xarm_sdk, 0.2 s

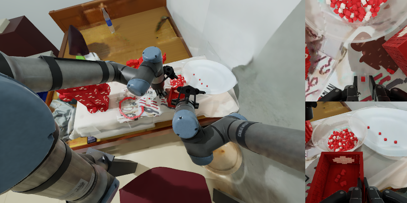R 442 24 69, 68 4 -74, 4 -100 -2, 7. L 471 175 23, 0 0 -100, -61 -79 0, 24. Camera 121 27 654, 42 25 -88, 27 -95 -14
right.set_servo_cartesian([442.5, 24.1, 69.3, -178.5, -42.6, 1.4])
right.set_gripper_position(66)
left.set_servo_cartesian([471.0, 174.9, 22.6, 179.9, -0.3, -37.5])
left.set_gripper_position(235)

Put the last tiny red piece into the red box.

right.set_servo_cartesian([442.6, 24.1, 69.4, -178.5, -42.6, 1.4])
right.set_gripper_position(0)
left.set_servo_cartesian([471.1, 174.2, 16.4, 179.8, -0.3, -37.7])
left.set_gripper_position(229)
